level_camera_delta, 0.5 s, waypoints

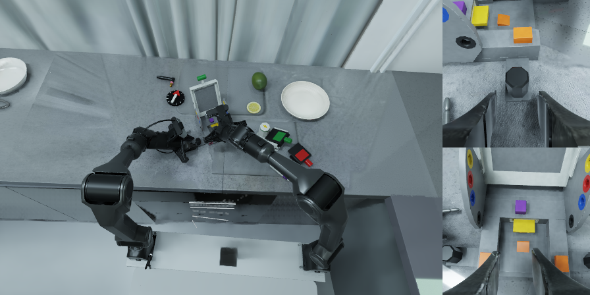R -2 796 495, -30 76 58, 88 -1 47, 25. L -99 849 467, 67 67 31, 40 2 -91, 31. Camera 873, 1 88 47, 100 -1 0

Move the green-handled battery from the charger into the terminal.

R571477454492498494499 L501450490500502496501
